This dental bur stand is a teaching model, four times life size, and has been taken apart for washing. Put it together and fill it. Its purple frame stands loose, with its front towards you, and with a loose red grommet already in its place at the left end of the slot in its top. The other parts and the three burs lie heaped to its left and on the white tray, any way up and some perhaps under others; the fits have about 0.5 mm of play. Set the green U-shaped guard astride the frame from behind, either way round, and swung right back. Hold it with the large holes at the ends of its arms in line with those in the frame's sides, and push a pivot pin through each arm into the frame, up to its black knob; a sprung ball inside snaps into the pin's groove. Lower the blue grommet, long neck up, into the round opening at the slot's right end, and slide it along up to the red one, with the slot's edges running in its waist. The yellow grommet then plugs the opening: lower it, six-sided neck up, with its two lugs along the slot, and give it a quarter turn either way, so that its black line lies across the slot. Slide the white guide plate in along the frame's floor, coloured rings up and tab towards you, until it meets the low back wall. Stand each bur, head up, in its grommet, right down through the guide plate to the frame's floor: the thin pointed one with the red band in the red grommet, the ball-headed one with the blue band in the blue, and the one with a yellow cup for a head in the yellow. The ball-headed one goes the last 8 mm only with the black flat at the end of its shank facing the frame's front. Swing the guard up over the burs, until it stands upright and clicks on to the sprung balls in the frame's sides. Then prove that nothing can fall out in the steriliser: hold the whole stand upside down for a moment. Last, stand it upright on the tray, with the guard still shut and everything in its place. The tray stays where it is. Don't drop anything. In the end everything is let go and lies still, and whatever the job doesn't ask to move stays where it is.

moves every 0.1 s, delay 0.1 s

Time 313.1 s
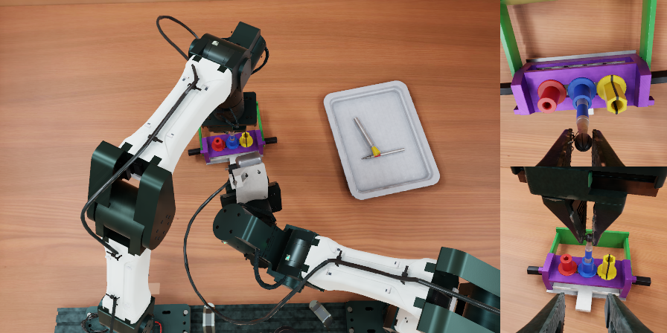C571 R490688314477541588597501525024 L486698337501600500600499503010

L498501499500504501500
L498501499500503501500
L498501499500503500500
L498501499
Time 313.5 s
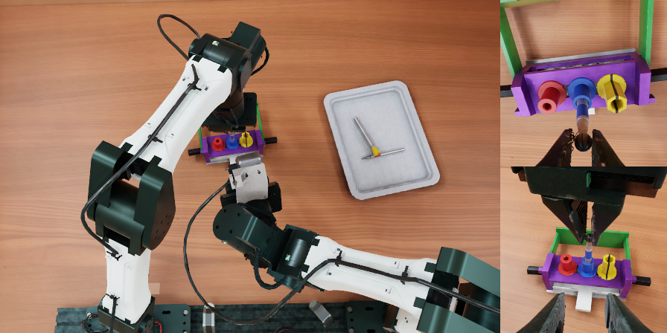C571 R490688314477541588597501525024 L486698337501600500600499500010

L498501499
L498501499
L499501499
L499501499
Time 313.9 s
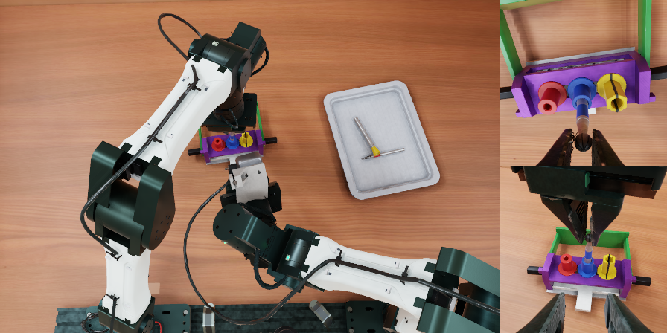C571 R490688314477541588597501525024 L486698337501600500600499498010

hold
hold
hold
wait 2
L499501500499500501517
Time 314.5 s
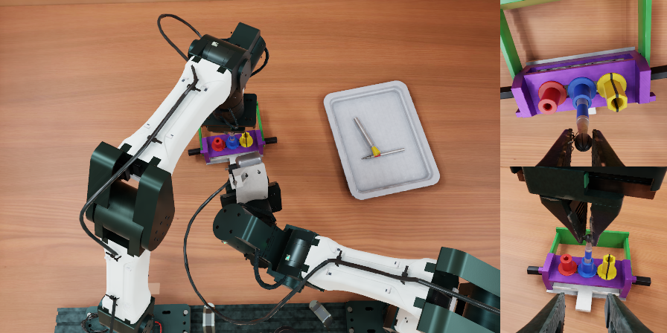C571 R490688314477541588597501525024 L486698337501600500600499498010

L499501500499500501517
L500500502500500500510
L501499503
L501499502
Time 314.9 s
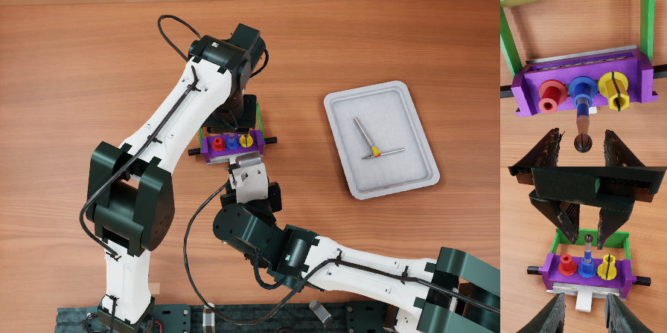C571 R490688314477541588597501525024 L485698336500600499600500498027

L501499502
L501499503
L501499503
L501499503
L502498503
L502498502
L501498502
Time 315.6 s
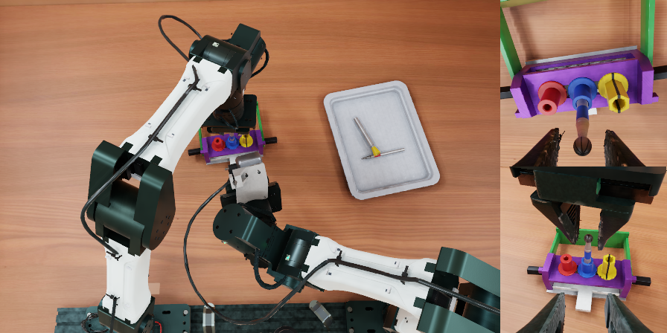C571 R490688314477541588597501525024 L486698337500600499600500498027

hold
hold
hold
hold
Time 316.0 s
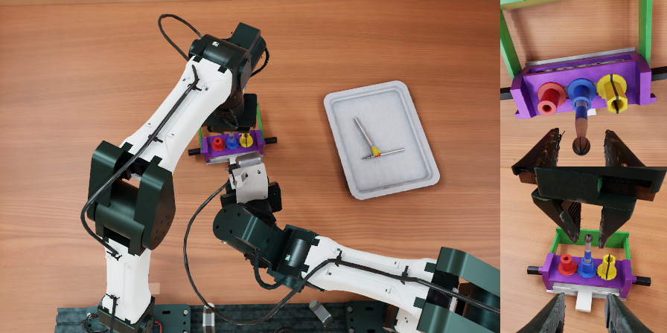C571 R490688314477541588597501525024 L486698337501600500600499498027

hold
L500500500500500500495
L500499500500500500495
L500500500500500500495
L500500500500500500495
L500500500500500500495
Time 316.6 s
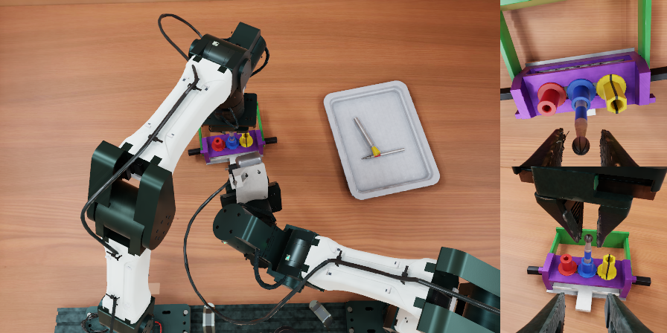C571 R490688314477541588597501525024 L486698337501600500600499498020

L500500500500500500495
L500500500500500500495
L500500500500500500495
L500500499500500500495
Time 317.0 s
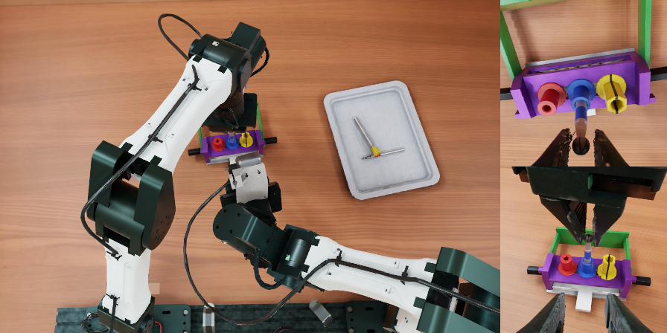C571 R490688314477541588597501525024 L486698337501600500600499498013

L500500500500500500495
L500500499500500500495
L500500499500500500495
L500500499500500500495
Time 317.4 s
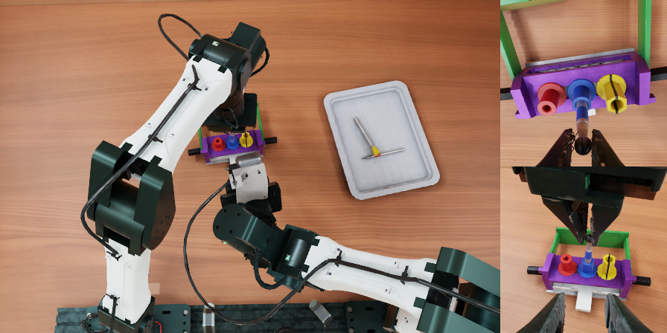C571 R490688314477541588597501525024 L486698337501600500600499498010

L499500499500500500508
hold
hold
hold
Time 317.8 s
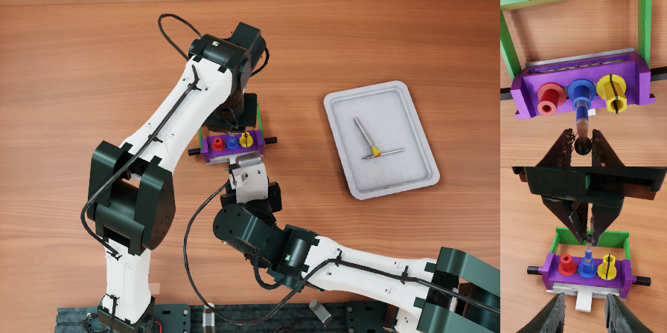C571 R490688314477541588597501525024 L486698337501600500600499498010

L499499499
L499497499
L500497499500522500500
L500497500500545500500
L500497500501563500500
L501497501501572500500
L501499501501554500500
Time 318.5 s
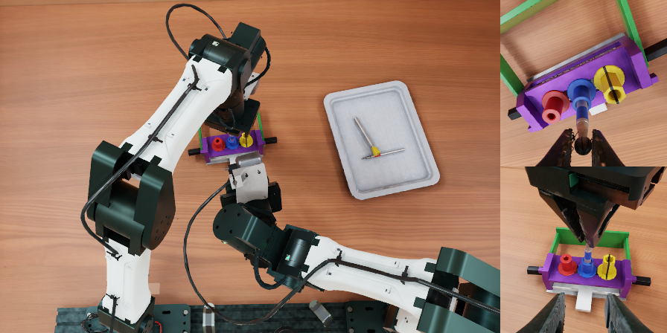C571 R490688314477541588597501525024 L486698337501600499591499459010

L501500501501534500500
L500500501501517500500
L500500500500509500500
L500500500500504500500
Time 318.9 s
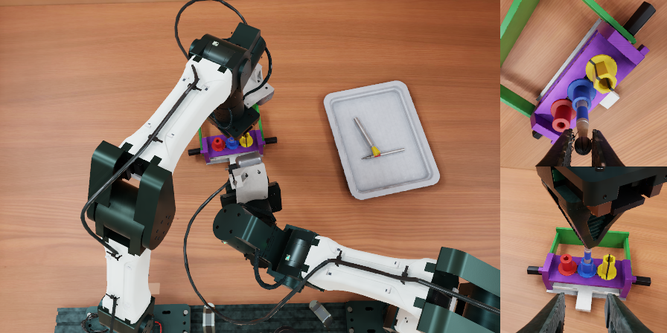C571 R490688314477541588597501525024 L486698336501600499571499430010

hold
hold
hold
L500500500500500500517
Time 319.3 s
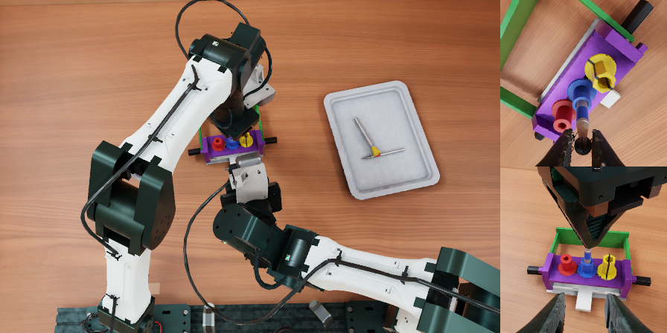C571 R490688314477541588597501525024 L486698336501600499569499428010

L500500500500500500517
L500500500500500500510
hold
hold
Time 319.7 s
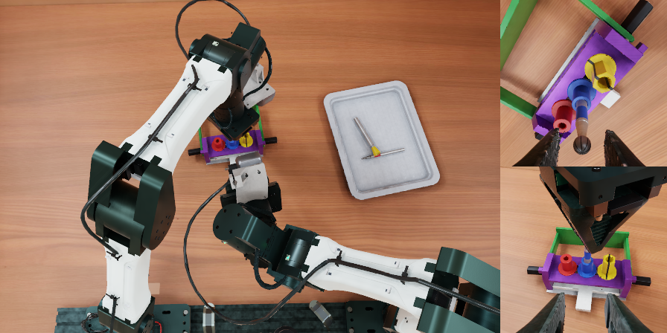C571 R490688314477541588597501525024 L486698336501600499569499428027

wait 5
L500500500500500500495
L500500500500500500495
L500500500500500500495
L500500500500500500495
L500500500500500500495
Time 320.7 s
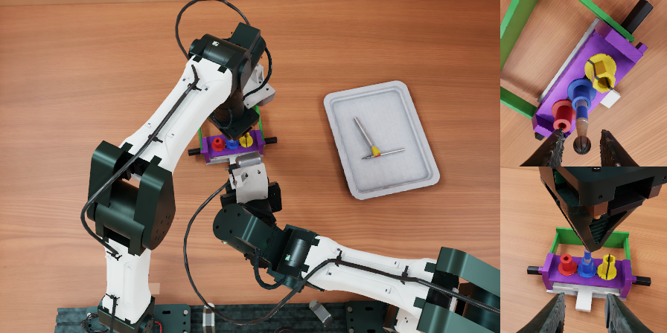C571 R490688314477541588597501525024 L486698336501600499569499428020

L500500500500500500495
L500500500500500500495
L500500500500500500495
L500500500500500500495
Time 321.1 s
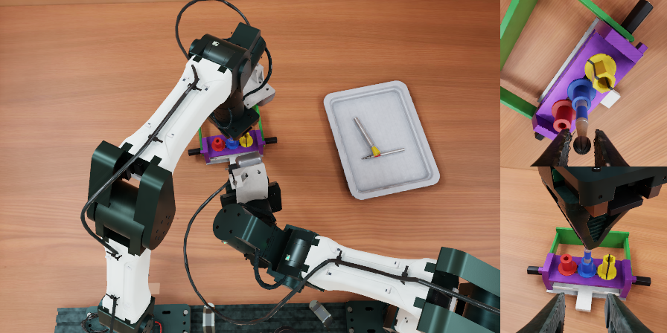C571 R490688314477541588597501525024 L486698336501600499569499428013

L500500500500500500495
L500500500500500500495
L500500500500500500495
L500500500500500500495
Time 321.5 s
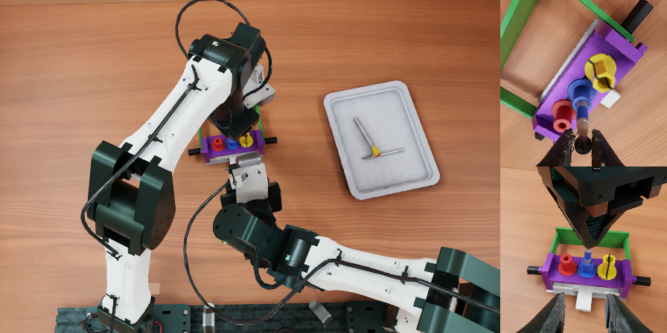C571 R490688314477541588597501525024 L486698336501600499569499428010

L500500500500500500508
hold
hold
hold
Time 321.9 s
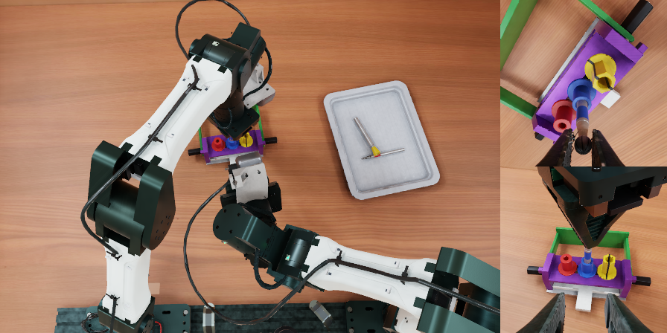C571 R490688314477541588597501525024 L486698336501600499569499428010

L500499500
L500497500
L500497500500522501500
L500497502501543500500
L500497502501561500500
L501497503501570500500
L501499503501553500500
